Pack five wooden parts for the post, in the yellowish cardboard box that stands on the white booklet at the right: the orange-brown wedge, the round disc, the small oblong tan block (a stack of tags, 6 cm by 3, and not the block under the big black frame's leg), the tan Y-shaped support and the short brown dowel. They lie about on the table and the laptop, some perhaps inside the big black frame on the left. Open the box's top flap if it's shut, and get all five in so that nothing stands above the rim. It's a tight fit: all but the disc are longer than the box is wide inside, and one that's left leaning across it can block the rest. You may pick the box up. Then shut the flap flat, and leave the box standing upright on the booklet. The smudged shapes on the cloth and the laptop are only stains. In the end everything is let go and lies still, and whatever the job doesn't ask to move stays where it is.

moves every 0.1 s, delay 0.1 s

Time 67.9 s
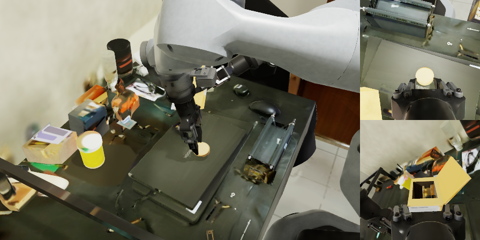C545 R509663438417548472513566574064e655615494 L515679403524597496474502403041e509550335

L501446524529525513490
L504451526528527515490
L505455526525529516490
L504456526522529516490
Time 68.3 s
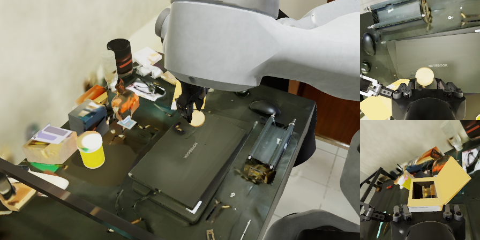C545 R509663438417548472513566574064e655615494 L512659414507596529438527426041e512542314

L502459529518528515490
L501461531515527515490
L498469538511527513490
L497476543508527512490e498481531
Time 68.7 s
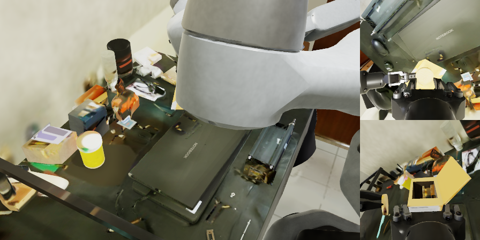C545 R509663438417548472513566574064e655615494 L512643427503587550409523466041e514541307

L494491550505525510490e496481551
L491502552504524510490
L492517535502515506490
L497526517501506502490
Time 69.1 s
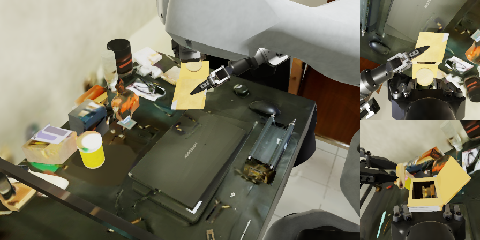C545 R509663438417548472513566574064e655615494 L511639445510583555401511500041e512537322

L500518505e499502514
L501508500e501496508
hold
hold
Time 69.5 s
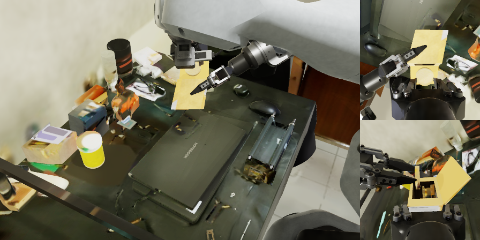C545 R509663438417548472513566574064e655615494 L511646449511583555401510506041e511539328

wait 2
L499501499
L499503499499501501490
L500508494
L500512490
L501515487
